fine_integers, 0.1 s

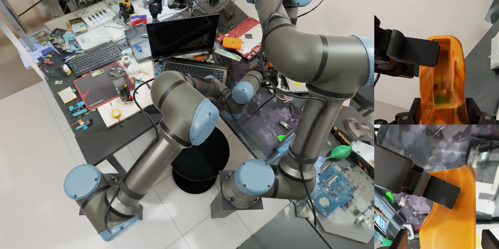R 538 -501 187, -47 -8 -88, 86 -25 -44, 87. L 543 -456 166, 75 -61 -27, -49 -23 -84, 56. Camera -187 -42 972, 46 -3 -89, -3 -100 1
53800,-50144,18658,-22195,-17571,6277,8703,54291,-45641,16572,-14961,17895,-17359,5587

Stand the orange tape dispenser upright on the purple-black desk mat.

54770,-50031,20424,-22269,-17491,6242,8760,54303,-45618,16574,-14954,17900,-17359,4039
